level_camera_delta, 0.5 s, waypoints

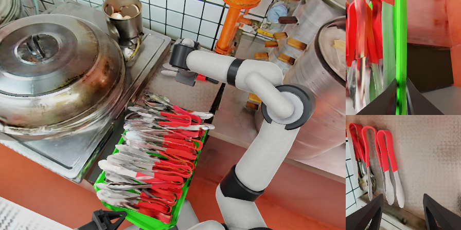R 108 619 528, 22 87 44, -30 49 -82, 49. L -110 772 57, 77 44 47, -23 87 -45, 10. Base. Camera 764, 6 87 49, 100 -7 0

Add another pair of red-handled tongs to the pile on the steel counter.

R469471365490499513501 L500500500500500500490 B500500500
